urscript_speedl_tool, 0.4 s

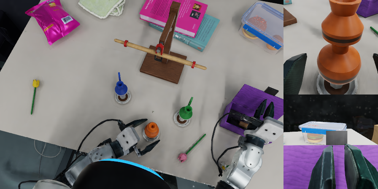R 362 559 193, 44 -14 89, 90 2 -44, 9. L 27 638 130, 85 21 49, 50 -1 -87, 70. Camera 693, 0 93 37, 100 0 0

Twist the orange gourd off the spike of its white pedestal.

speedl(in_tool([0.000, 0.000, 0.000, 0.00, 0.00, 0.00]), a=5) # right
rq_move(226) # right
speedl(in_tool([-0.003, 0.000, 0.006, -0.01, -0.01, 0.01]), a=5) # left
rq_move(157) # left
